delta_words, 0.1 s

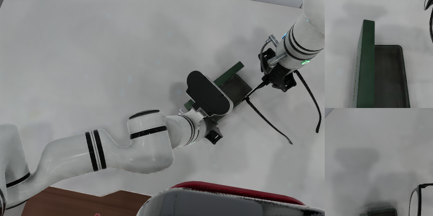R 222 663 311, 0 99 13, 52 11 -85, 4. L 116 781 249, 42 85 33, 63 -1 -78, 3. Camera 812, 0 94 35, 100 0 0

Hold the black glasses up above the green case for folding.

R right 20 up 5 near 12 tipnear 2 cw 5 tipleft 1 close 4 L down 4 away 4 tipaway 1 cw 1 close 3
